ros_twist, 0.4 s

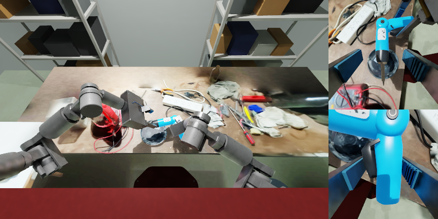R 342 -62 104, 30 14 -94, 43 -90 0, 57. L 369 65 171, 13 -56 -82, -97 -22 0, 74. Base. Head 0 57. Camera 61 0 729, 54 1 -84, 0 -100 -1

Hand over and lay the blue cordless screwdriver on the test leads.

right_twist: {linear: {x: 0.000, y: 0.000, z: 0.001}, angular: {x: 0.00, y: 0.00, z: 0.00}}
right_gripper: {position: 0.016}
left_twist: {linear: {x: 0.012, y: -0.032, z: -0.036}, angular: {x: 0.00, y: 0.00, z: 0.00}}
left_gripper: {position: 0.067}
cmd_vel: {linear: {x: 0.000, y: 0.000}, angular: {z: 0.000}}
head: {pan: 0.00, tilt: 0.00}
